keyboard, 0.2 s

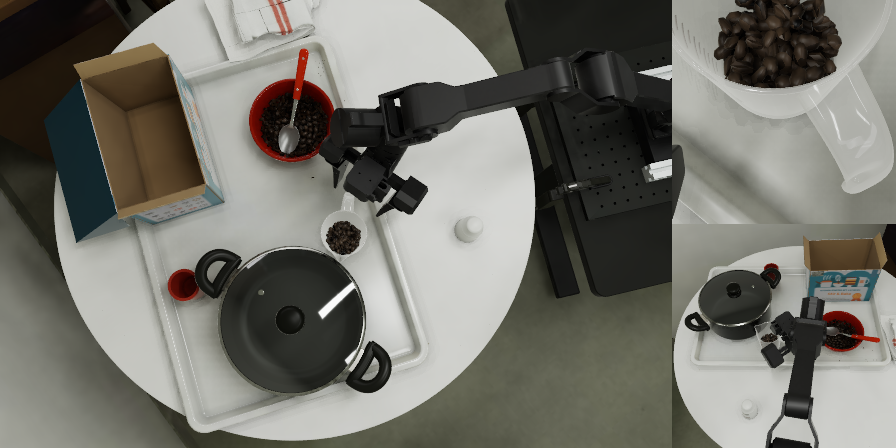R 35 1043 207, -32 83 -46, -82 -1 57, 85. Camera 1138, -1 99 15, 100 1 0

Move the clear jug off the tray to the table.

> a4 f11 s7
